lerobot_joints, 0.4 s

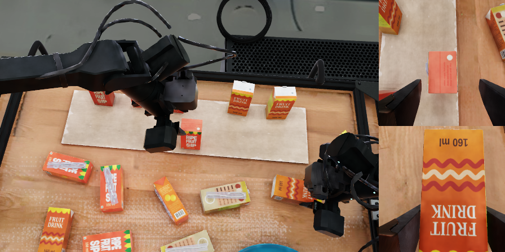R joints -31 51 17 -29 -11 -20, 75 -279 38, 6 48 -87, 99 -15 -1, 48. L joints 26 115 96 -43 13 23, 181 5 138, 0 -50 -87, -100 0 0, 51. Camera -160 -30 848, 42 2 -91, 8 -100 1
{"right_j1.pos": -31.2, "right_j2.pos": 51.2, "right_j3.pos": 17.2, "right_j4.pos": -29.2, "right_j5.pos": -11.0, "right_j6.pos": -20.3, "right_grip.pos": 60, "left_j1.pos": 26.0, "left_j2.pos": 115.4, "left_j3.pos": 96.3, "left_j4.pos": -43.4, "left_j5.pos": 12.6, "left_j6.pos": 23.0, "left_grip.pos": 63}

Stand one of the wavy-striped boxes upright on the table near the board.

{"right_j1.pos": -23.2, "right_j2.pos": 61.1, "right_j3.pos": 35.3, "right_j4.pos": -49.7, "right_j5.pos": 1.5, "right_j6.pos": -24.9, "right_grip.pos": 39, "left_j1.pos": 21.5, "left_j2.pos": 113.9, "left_j3.pos": 92.0, "left_j4.pos": -58.8, "left_j5.pos": 4.5, "left_j6.pos": 21.5, "left_grip.pos": 91}
